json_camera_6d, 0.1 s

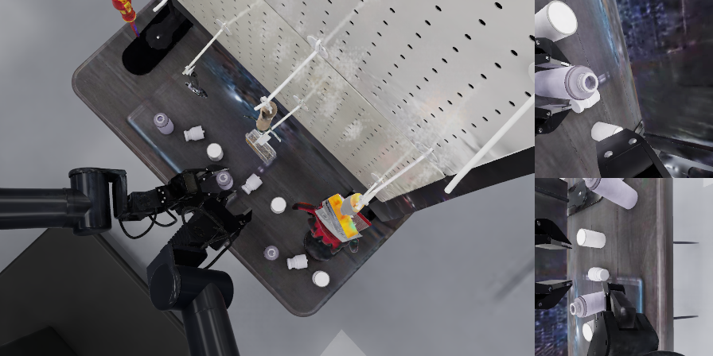R -60 57 1280, 39 -30 87, -70 -71 7, 38. L -90 10 1380, 81 -23 53, 33 94 -11, 44. Camera 1401, 1 -11 -99
{"right": {"position": [-0.060, 0.057, 1.280], "rotation": [-0.595, 0.640, 0.486, -0.703, -0.708, 0.070], "gripper": 0.038}, "left": {"position": [-0.090, 0.010, 1.380], "rotation": [0.477, -0.265, -0.838, 0.331, 0.937, -0.108], "gripper": 0.044}}

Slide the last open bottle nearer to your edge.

{"right": {"position": [-0.060, 0.057, 1.280], "rotation": [-0.595, 0.641, 0.486, -0.704, -0.707, 0.071], "gripper": 0.039}, "left": {"position": [-0.093, 0.009, 1.381], "rotation": [0.479, -0.261, -0.838, 0.331, 0.938, -0.103], "gripper": 0.044}}
